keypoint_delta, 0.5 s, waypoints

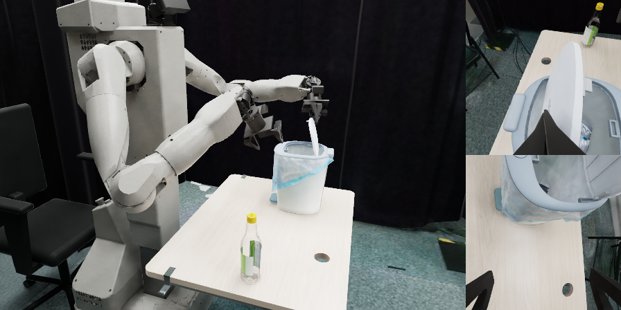R 129 380 1159, 49 80 34, 86 -37 -36, 89. L 332 342 1327, -7 52 -85, -100 1 9, 0. Camera 698, 0 34 94, 100 0 0

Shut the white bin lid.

R429539434545477527523472475 L427522513521512504522512508
